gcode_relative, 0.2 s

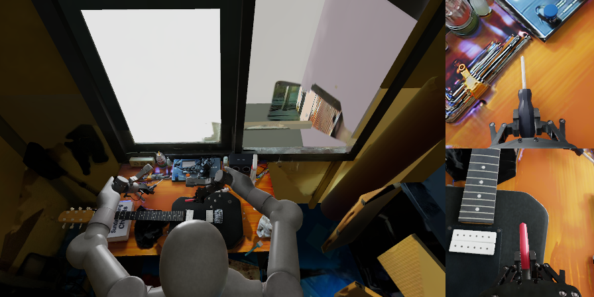R 524 88 91, 2 65 -76, 99 9 10, 11. L 629 364 44, 48 -32 -82, -64 -76 -8, 20. Camera -115 -46 1165, 69 -2 -73, -3 -100 0

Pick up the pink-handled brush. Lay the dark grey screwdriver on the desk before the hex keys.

T1 G91 G1 X0.3 Y0.2 Z-17.6 A0.0 B0.0 C0.0 S0.0
T2 G91 G1 X0.1 Y-0.3 Z-17.6 A0.0 B-0.1 C0.1 S0.0
